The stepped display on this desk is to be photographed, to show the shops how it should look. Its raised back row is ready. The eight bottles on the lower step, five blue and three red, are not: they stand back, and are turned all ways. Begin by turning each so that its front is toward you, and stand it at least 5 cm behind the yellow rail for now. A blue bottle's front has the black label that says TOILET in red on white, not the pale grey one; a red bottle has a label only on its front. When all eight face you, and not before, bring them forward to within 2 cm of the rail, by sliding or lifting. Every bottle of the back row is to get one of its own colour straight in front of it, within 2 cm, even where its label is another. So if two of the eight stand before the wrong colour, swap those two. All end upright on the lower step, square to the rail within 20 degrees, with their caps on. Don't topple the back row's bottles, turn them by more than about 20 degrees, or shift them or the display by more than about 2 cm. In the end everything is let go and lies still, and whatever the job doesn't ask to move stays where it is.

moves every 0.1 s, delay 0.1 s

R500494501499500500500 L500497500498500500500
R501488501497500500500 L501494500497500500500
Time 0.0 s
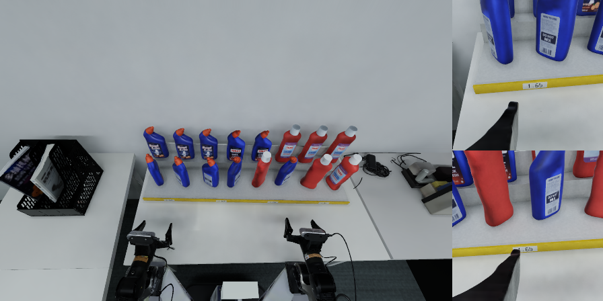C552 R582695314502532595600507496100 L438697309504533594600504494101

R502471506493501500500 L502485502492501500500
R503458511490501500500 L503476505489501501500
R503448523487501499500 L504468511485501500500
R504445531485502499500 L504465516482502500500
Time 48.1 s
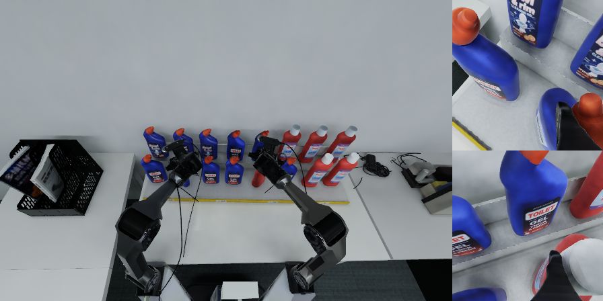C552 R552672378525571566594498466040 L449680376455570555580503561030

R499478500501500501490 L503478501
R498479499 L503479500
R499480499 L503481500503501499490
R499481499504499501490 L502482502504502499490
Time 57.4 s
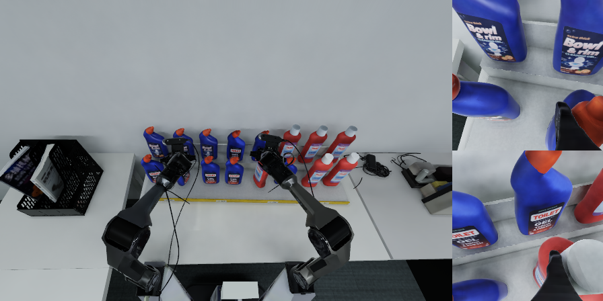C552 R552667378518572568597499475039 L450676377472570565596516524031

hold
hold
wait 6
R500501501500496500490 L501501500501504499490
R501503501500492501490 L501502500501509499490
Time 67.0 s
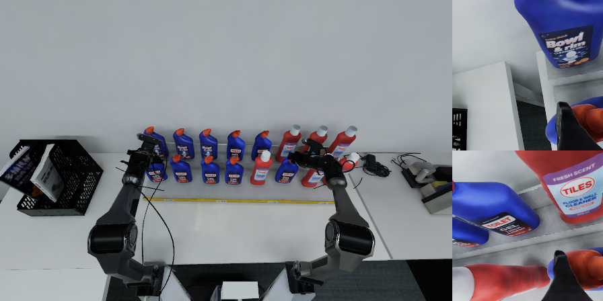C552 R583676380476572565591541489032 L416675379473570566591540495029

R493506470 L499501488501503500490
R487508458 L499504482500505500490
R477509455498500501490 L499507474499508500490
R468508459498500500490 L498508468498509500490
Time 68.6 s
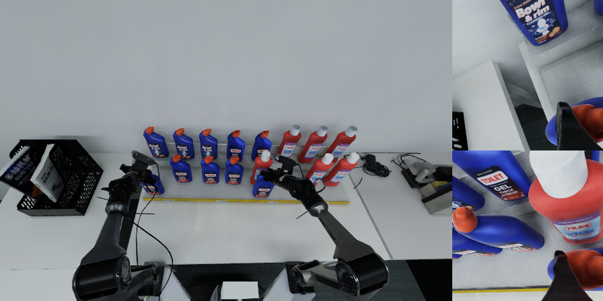C552 R551679360473571565591541492031 L417678360487568572587542475029

R503527498493500496535 L501529495492500497538
R504529497493500496535 L501529494491500497537
R505524493493500495524 L505523489491500496525
R505520489492499495505 L510518484490501496506
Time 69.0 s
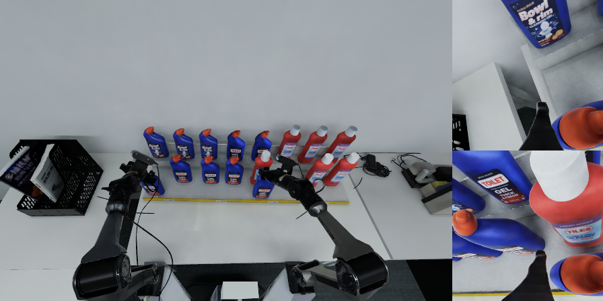C552 R551679361473570566591541493061 L416677361487566574587543476060

R506508491494498491500 L529507487490504495500
R507496495497498486500 L546500491490507495500
R506486508501497479505 L563500503490510495500
R506482519503497474505 L570504512490511495500
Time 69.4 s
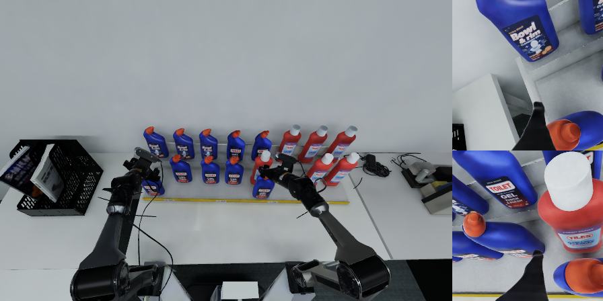C552 R550672361476568570593536498067 L425669362492564576586543473065

R505487525502498472505 L564513518489510496500
R505498527499499471500 L555524521488509497500
R506511521496501475500 L537532516488506499500
R507518514495502479500 L523534510488505500500
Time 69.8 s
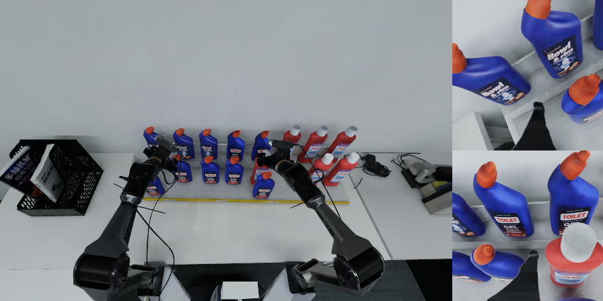C552 R549657370487561578599514505072 L445662371504562579584541464065

R508525507493503486500 L511535502488502500500
R509529503492503490500 L505534498488501501500
R509532502491503492500 L503535496488501501500
R508533501491503493500 L502535495488501501500
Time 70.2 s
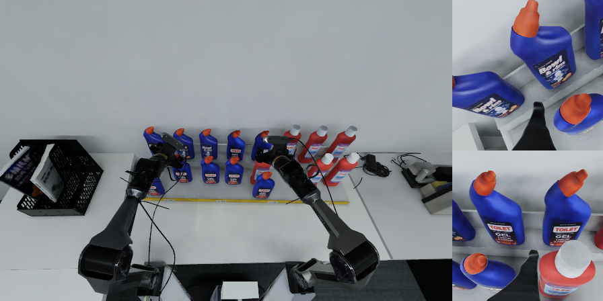C552 R549654372492560580600505506072 L449662374506562578583541462065

R508533501491503493500 L501535495488500501500
R508533501491503493500 L501535495488500501500
R507528500492503494500 L501531494489500500500
R505520499494502496500 L501523494491500500500
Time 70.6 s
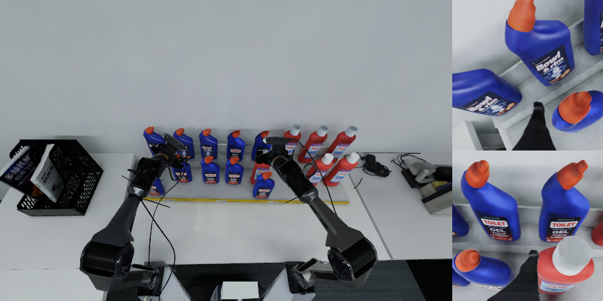C552 R550659372495563577600501505072 L449666374506565576582540460065

R503510499497501498500 L501514495495500500500
R501503500 L500506497
L500502499
hold
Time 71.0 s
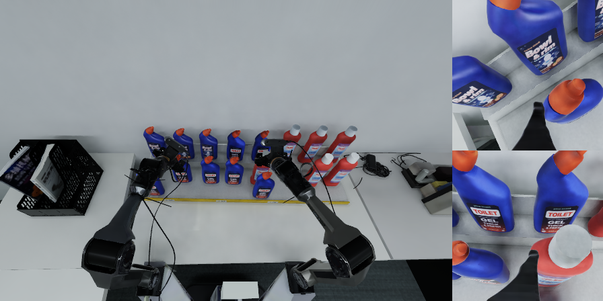C552 R551662372498566575600499504072 L449670372506570571583537457065

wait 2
R500505507 L500503507
R501510513501500501500 L500507513502500499500
R500516519 L501515519502499498496
R501520523 L501519523503499498500
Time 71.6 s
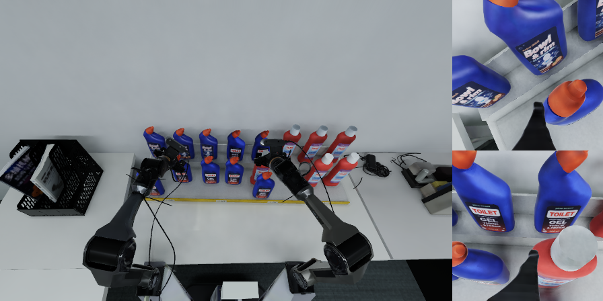C552 R550665374498567574600499504072 L450673374506570571583536457065

R501517520502500501488 L500518520502499499488
R501513516502500501488 L499515516501499499490
R501506509502500501460 L498507510501499499460
R501500505502500501460 L498501507502499499460
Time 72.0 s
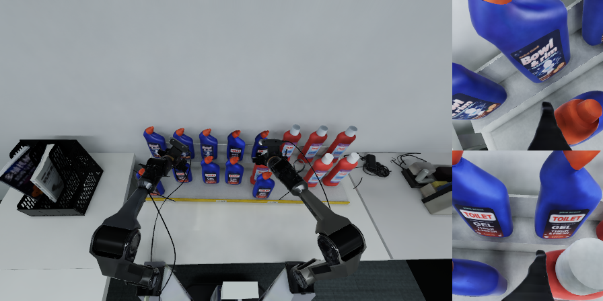C552 R550671380498566575600499504054 L451679379507570571583536457046

R501498503501500501460 L497498505502499500461
R501498503501500501462 L498500502501500500471
R501498503501500501462 L498500502501500500471
R501498502501501501462 L498500502500500500471
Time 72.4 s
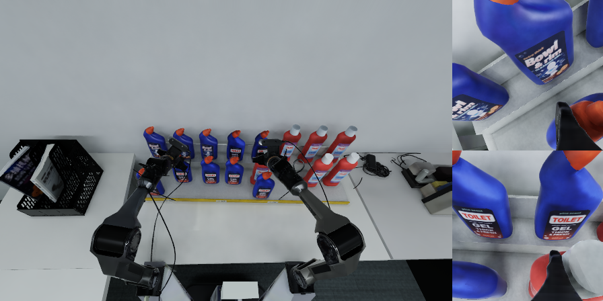C552 R550671380498566575600499504039 L450679380507569572584536458030

R500488501 L500491501
R499478500 L502481500501501501490
R499479500 L502482500
R498480499 L500483500
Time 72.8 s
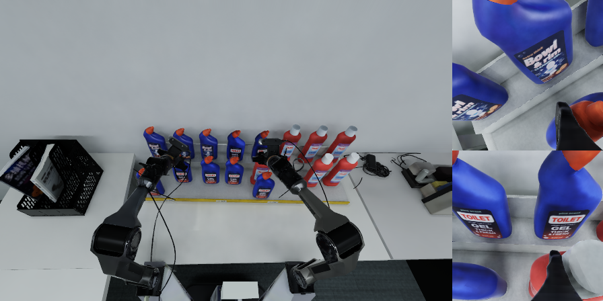C552 R551671380499568574600499503039 L450679380507570571583535457030

R497480500504498500490 L500483502503500500490
R496480501505498501490 L500483502504500500490
R496480501505498501490 L500483503504500500490
R496480501505498501490 L500483503504500500490
